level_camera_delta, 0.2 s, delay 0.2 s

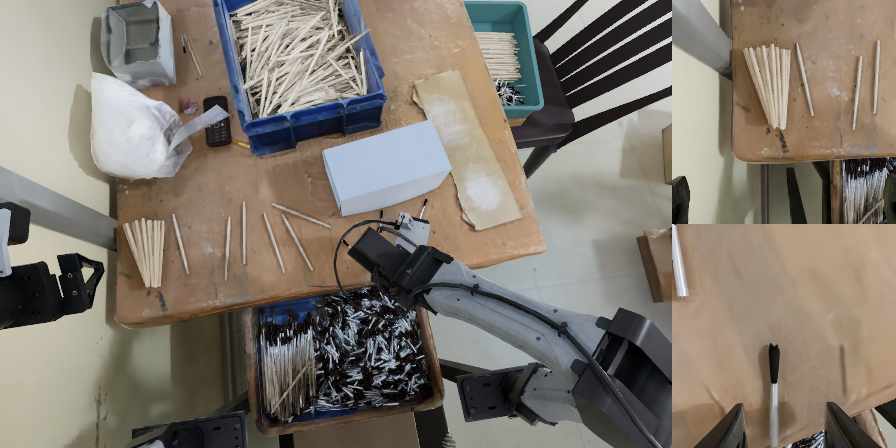R 125 733 139, 9 94 32, 97 -1 -24, 39. L -362 465 74, -6 89 44, 99 -1 15, 98. Camera 760, 0 96 29, 100 0 0

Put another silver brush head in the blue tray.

R498514502501500501501 L500500500
